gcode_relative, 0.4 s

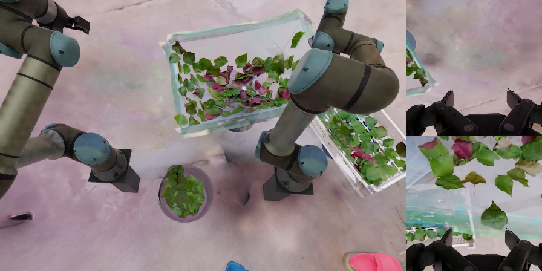R 526 -546 572, 12 -32 -94, 93 36 0, 88. L 368 476 799, 48 2 -88, -1 100 1, 88. Camera -315 -11 1466, 41 1 -91, 5 -100 1

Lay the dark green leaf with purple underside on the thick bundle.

T1 G91 G1 X13.2 Y17.2 Z-6.9 A-0.3 B-2.9 C-0.5 S87.4
